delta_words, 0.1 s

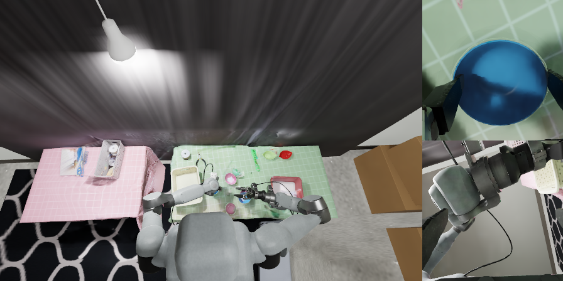R 134 1326 227, -99 -1 13, -4 97 -26, 99. L 2 1535 288, 6 99 10, 97 -3 -22, 73. Camera 1560, -1 91 41, 100 1 0

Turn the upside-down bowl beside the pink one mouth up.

R right 0 tipaway 0 open 1 L down 2 tipaway 0 close 13
